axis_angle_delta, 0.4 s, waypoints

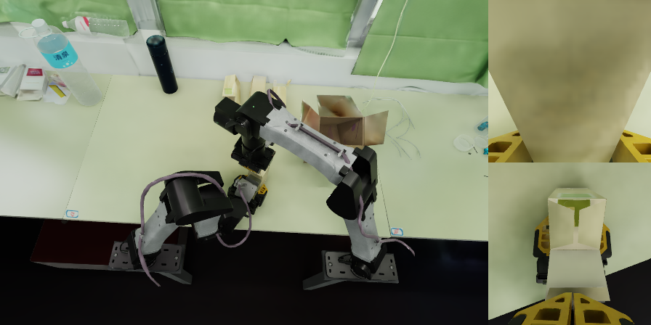R 229 12 167, -3 -3 -100, -46 -89 4, 0. L 242 2 24, 85 -46 -24, -48 -88 -2, 51. Camera -124 31 880, 46 1 -89, 4 -100 1

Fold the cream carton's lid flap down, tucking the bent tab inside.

right position: -0.8 0.3 -0.9; rotation: 0.71 -0.51 -0.49 1.3; gripper: 0.1
left position: 0.0 0.0 0.0; rotation: -0.79 0.53 0.31 0.4; gripper: 4.8
